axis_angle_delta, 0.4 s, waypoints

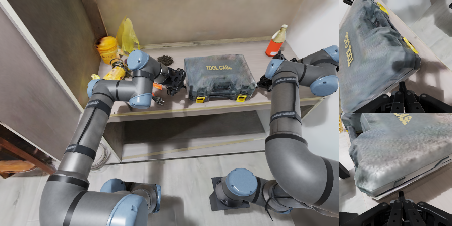R 402 -421 37, 29 57 -77, 89 -45 -1, 0. L 406 -68 70, 27 -58 -77, -67 46 -58, 0. Camera -184 24 708, 57 -2 -82, -7 -100 -3

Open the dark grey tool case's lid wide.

right position: 0.9 0.1 3.5; rotation: 0.03 1.00 -0.07 0.5; gripper: 0.0
left position: 0.9 -0.6 0.2; rotation: -0.59 -0.06 -0.81 0.1; gripper: 0.0
